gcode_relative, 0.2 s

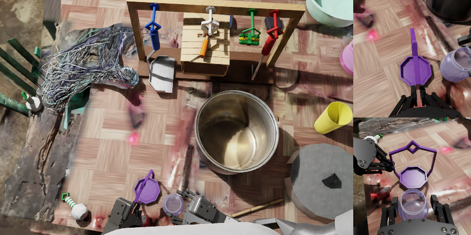R 203 20 77, 41 78 -47, 88 -47 0, 59. L 204 133 61, 67 -37 -64, -47 -89 2, 7. Camera 127 20 967, 35 -1 -94, -2 -100 0

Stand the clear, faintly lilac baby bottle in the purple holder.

T1 G91 G1 X0.6 Y0.2 Z-0.4 A0.0 B0.0 C0.0 S59.6
T2 G91 G1 X0.0 Y0.0 Z0.0 A0.0 B0.0 C0.0 S0.0
